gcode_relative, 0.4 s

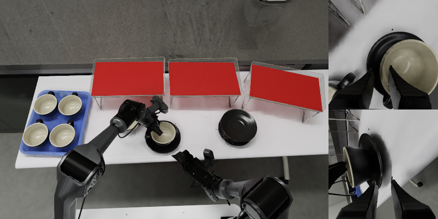R 268 -104 46, 69 48 -53, -44 -30 -85, 21. L 399 -1 86, 17 -31 -93, -79 -61 6, 22. Camera 1 0 936, 48 -5 -88, -4 -100 3

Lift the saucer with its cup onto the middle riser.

T1 G91 G1 X0.0 Y0.0 Z0.0 A0.0 B0.0 C0.0 S21.9
T2 G91 G1 X-2.0 Y3.4 Z11.2 A0.0 B0.0 C0.0 S21.8
